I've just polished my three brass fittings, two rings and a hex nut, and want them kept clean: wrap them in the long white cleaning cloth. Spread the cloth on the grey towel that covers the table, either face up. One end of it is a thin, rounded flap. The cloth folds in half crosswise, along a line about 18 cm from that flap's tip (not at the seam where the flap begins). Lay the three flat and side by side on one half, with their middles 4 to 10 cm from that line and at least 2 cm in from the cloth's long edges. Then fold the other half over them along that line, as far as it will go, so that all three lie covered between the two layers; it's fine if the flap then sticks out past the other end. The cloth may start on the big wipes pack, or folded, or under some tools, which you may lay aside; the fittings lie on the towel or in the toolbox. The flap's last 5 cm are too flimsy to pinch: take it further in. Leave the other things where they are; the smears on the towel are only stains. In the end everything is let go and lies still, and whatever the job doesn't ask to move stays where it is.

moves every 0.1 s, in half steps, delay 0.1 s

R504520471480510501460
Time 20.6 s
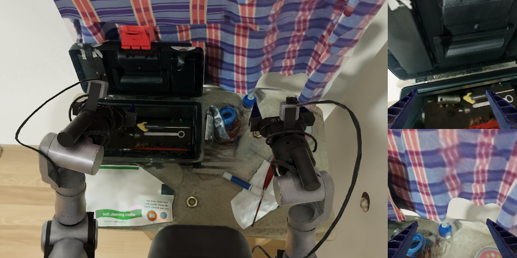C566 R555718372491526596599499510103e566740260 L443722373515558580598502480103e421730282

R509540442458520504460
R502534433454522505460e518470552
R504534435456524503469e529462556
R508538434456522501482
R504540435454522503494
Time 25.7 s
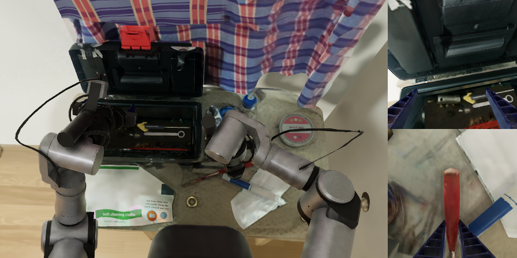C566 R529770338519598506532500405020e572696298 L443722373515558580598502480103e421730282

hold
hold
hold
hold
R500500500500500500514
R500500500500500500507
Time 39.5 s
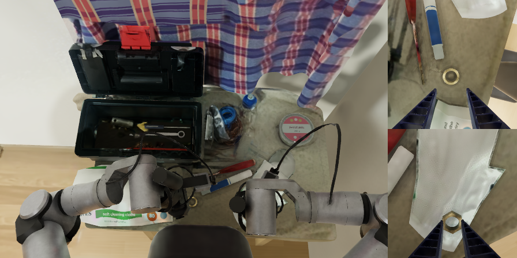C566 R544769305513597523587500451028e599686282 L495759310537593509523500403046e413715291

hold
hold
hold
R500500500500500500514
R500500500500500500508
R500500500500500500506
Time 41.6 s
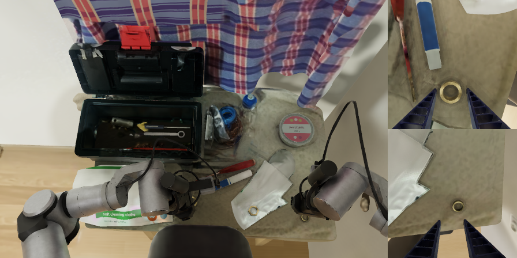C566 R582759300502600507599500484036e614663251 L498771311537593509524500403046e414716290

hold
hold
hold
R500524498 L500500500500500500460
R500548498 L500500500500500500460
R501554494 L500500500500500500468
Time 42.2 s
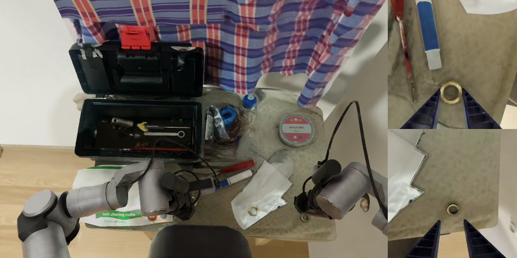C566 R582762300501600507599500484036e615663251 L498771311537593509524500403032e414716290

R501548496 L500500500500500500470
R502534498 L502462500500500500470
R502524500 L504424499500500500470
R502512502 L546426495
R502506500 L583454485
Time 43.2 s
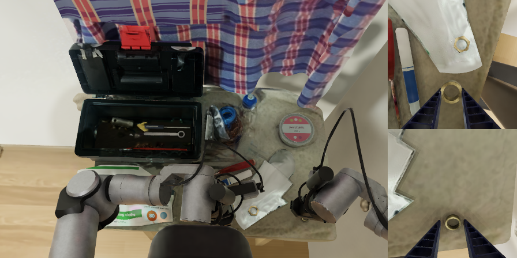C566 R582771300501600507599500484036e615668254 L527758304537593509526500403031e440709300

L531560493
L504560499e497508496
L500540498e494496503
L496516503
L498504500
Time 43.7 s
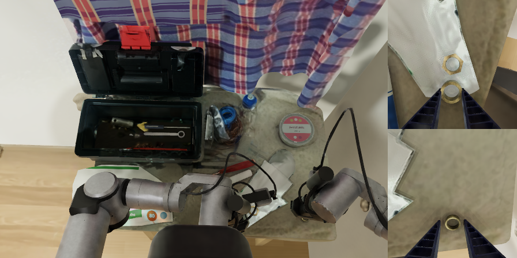C566 R582771300501600507599500484036e615668254 L534768302536593510526500403031e447710299

hold
hold
R500500500500500502463 L500498502500500500514
R500500500500500502463 L500498502500500500508
R502498498500500500478 L500500502500500500506
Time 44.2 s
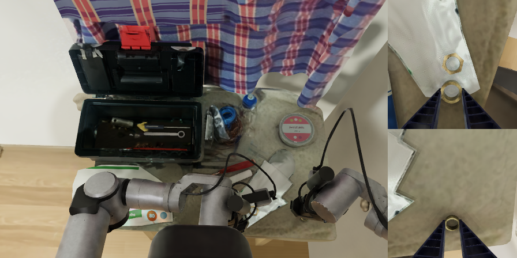C566 R582771300501600507599501484022e615668254 L534769303536593510526500403035e447710299

R500498500500500500478
R500500500500500500478
hold
L491478497
L483458494
R498462500 L465444499
R496426501 L446442504
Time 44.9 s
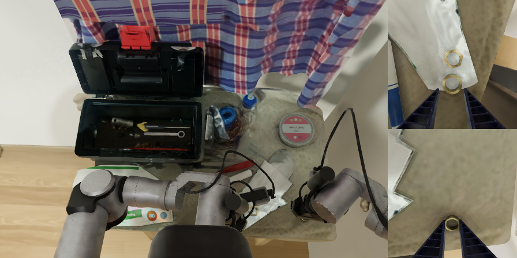C566 R582770299501600506599500484022e615668254 L531763302536593510526500404039e444707300

R460432516502490500490 L417448515
R423456524502480500490 L398454520
R395478526502474502490 L388460521e388468495
R391490529502472500490 L390460521e387464487
R389496527500470500490 L390458523
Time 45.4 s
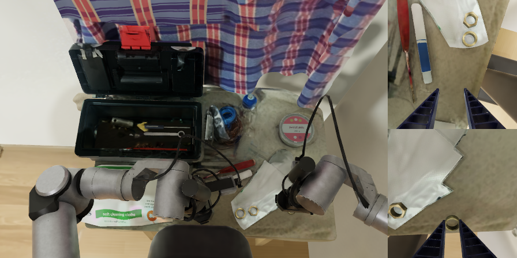C566 R564759304500600506600500499022e610671264 L504750307536593510526500403039e419699299

R389496529502472502490 L390458523
R393500530502474502490 L388458523
R395504526500474500490e429552581 L388460523
R436532518500484498490e451554550 L390460523
R473558508 L388460525
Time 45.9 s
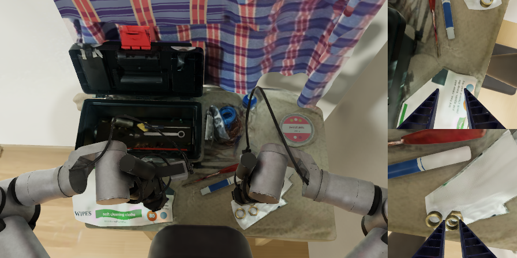C566 R540760310498600507598500521022e598682283 L477740312536593509525500403039e396691290

R498554498 L388460525
R499536496 L387460525
R500518500 L434476516
R500508498 L481494507
hold
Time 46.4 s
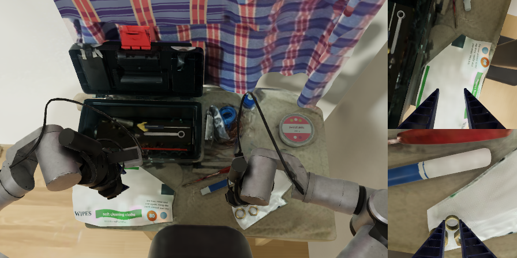C566 R538769311499600507598500522022e595688285 L454732318536593510526501404039e381682275

hold
hold
R500500498500500500514
R500500498500500500507
R500500500500500500505
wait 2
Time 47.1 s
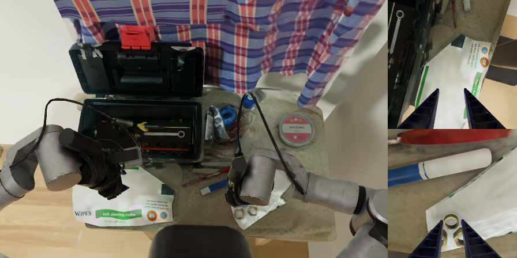C566 R538769311499600507598500522029e595688285 L454732317536593510526500404039e381682275

hold
hold
R502478498
R501454496
R521446521500494500500
R542450540500490500500
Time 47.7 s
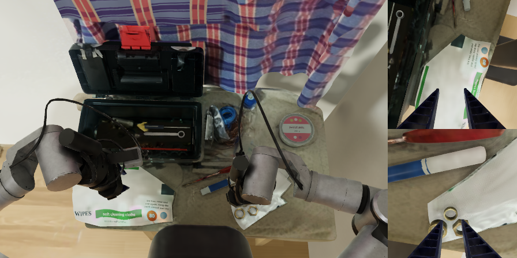C566 R539764310499600505597500523029e596686285 L454732317536593510526500404039e381682275

R571468566500488498500
R583486580498484498500
R592492585496486499500
R592492585496484499500
R592492585496484499500
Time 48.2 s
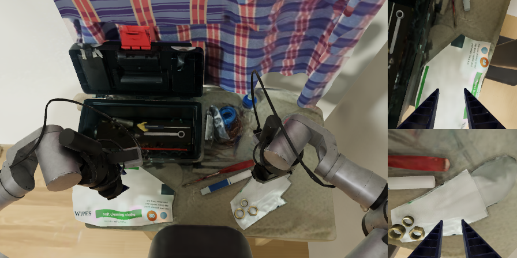C566 R558759328499600502592500539029e599681283 L454732317536593510526500404039e381682275

R588492584496486499500
R552494549498494498500
R516496514
hold
hold
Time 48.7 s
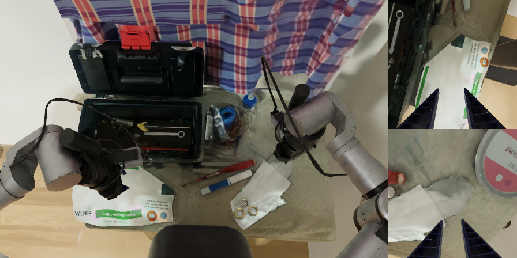C566 R572758340500600500588500547029e595681286 L454732317536593510526500404039e381682275

hold
R494522499500500500506
R491544497500500500506
R491554493
R493548495
R495536497
R502526498
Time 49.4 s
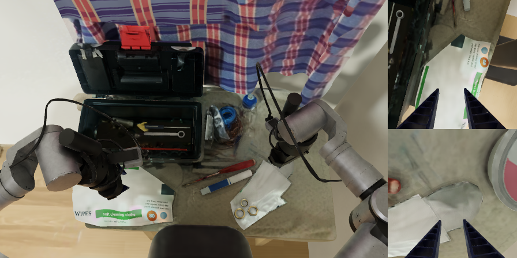C566 R569768340500600500588500547034e594685286 L454732317536593510526500404039e381682275

R502512500
R502504500
hold
hold
R500502500500498500465
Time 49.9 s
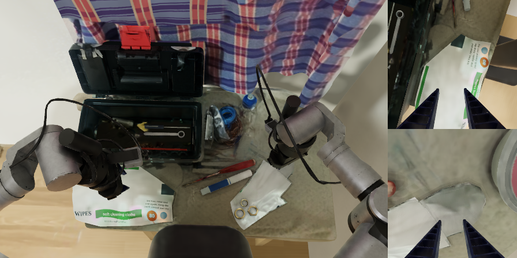C566 R570770340500600500588500547034e594686286 L454732317536593510526500404039e381682275

R500502500500498500465
R500500500500500500479
R500500500500500500491
R500500500500500500491
R500500500500500500491
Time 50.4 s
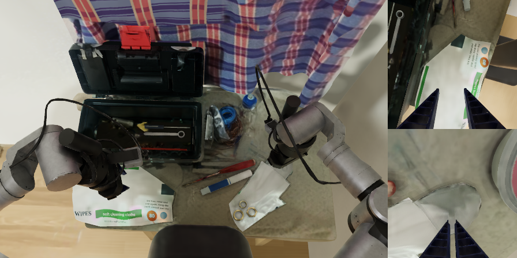C566 R570770340500600500588500547008e595686286 L454732317536593510526500404039e381682275

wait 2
R516500485500512500491
R532498473500526500491
R541496461500532500491
R540496456500534502491
R539498448500538502492
R536498444500538500491
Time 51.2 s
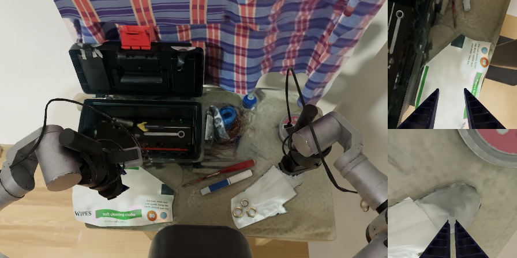C566 R580769330500600500598500518008e603683277 L454732317536593510526500404039e381682275

R528498441500536500492
R526498442500534500491
R520500446498530500491
R515500451500528500492
R506498473500514502492
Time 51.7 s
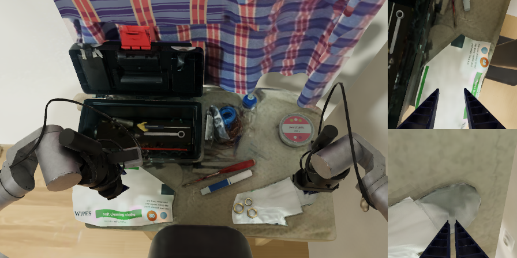C566 R586769317500600500599500489008e611679266 L454732317536593510526500404039e381682275

R500498490
hold
hold
hold
R494474499508498499491
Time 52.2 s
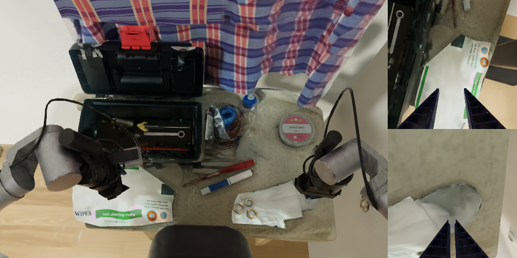C566 R586769314499600500599501485008e612676263 L454732317536593510526500404039e381682275

R490448498516498500491
R479430497522494499491
R469426495522492499491
R456426492521488493491
R450428491520486487491
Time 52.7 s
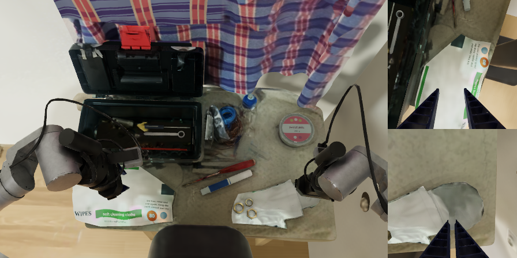C566 R582755313501599515599501488009e614667256 L454732317536593510526500404039e381682275

R438436491517484481491
R432442490517484479491
R421452488515480480491
R419462488513478478491
R413476489509478478491
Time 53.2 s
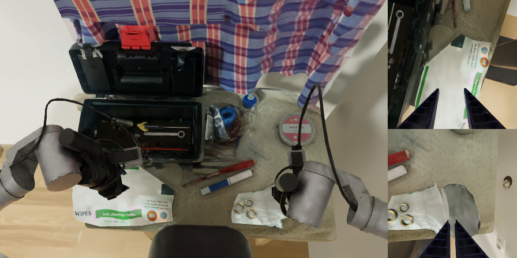C566 R566740310515594530599484500009e609666264 L454732317536593510526500404039e381682275

R413484489507478479491
R415498487505478477491
R417510486502480475491
R421524486500482476491e361468586
R428530491498482474491
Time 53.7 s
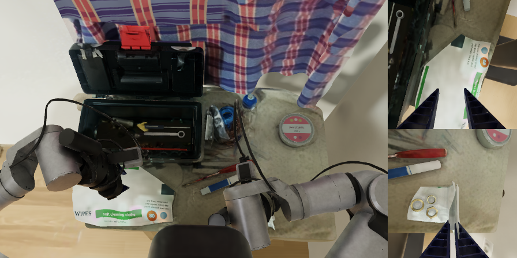C566 R543740306528589537592465516009e585672293 L454732317536593510526500404039e381682275

R436542491498486476491
R442548493499492480491e379508530
R457548494500496486491e405504516
R465548495501500492491
R484528498
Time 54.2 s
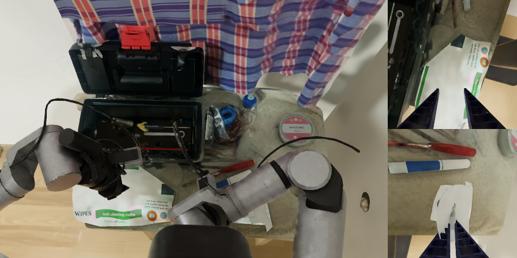C566 R528752303538584539583451524009e555672303 L454732317536593510526500404039e381682275

R496508501e488496500
Re496490499
hold
hold
hold
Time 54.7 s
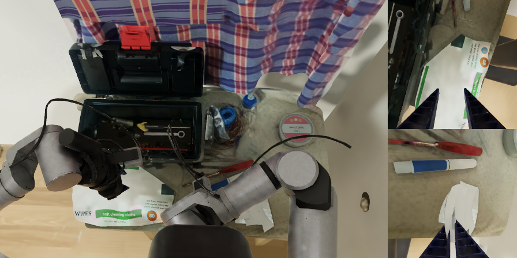C566 R526754303539583538583450524009e551673304 L454732317536593510526500404039e381682275

R500500502502500500536
R500500500502500500536
R500500500500500500527
R500500500500498500508
hold
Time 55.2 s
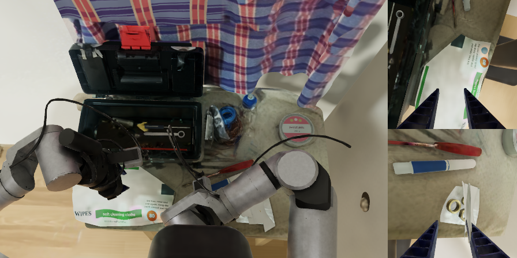C566 R527754303540583539583449524043e551673304 L454732317536593510526500404039e381682275

hold
hold
R491480491
R483462482
R503448491496510511500e533436489
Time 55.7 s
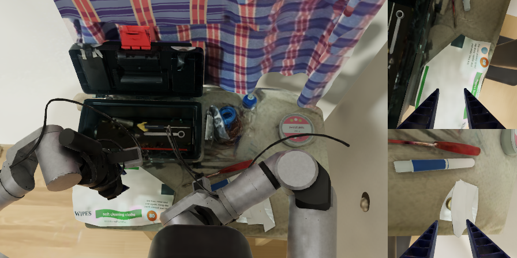C566 R526751302540583539583449524043e553671303 L454732317536593510526500404039e381682275

R533444503491518522500e593420476
R565446527491526532500
R584460532485530537500
R594466532486536539500
R592466535486536539500e648486382
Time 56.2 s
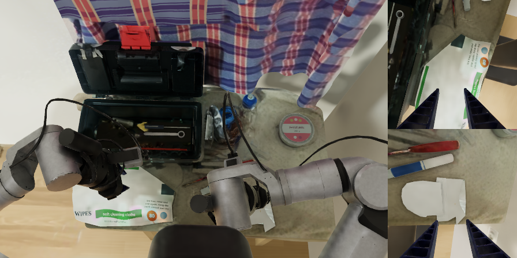C566 R540739306524594523596473510043e581658291 L454732317536593510526500404039e381682275

R594464536486536539500e614490384
R595464538486538539500
R556480524491524522500
R516494510499508506500
hold
